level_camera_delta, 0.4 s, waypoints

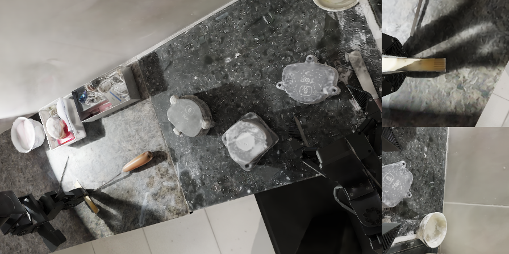R -85 686 3, -42 54 72, 87 2 49, 103. L -834 837 -317, -1 100 0, -69 0 -73, 21. Camera 851, -46 89 -8, 89 46 0

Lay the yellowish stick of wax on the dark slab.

L574374564500452500488
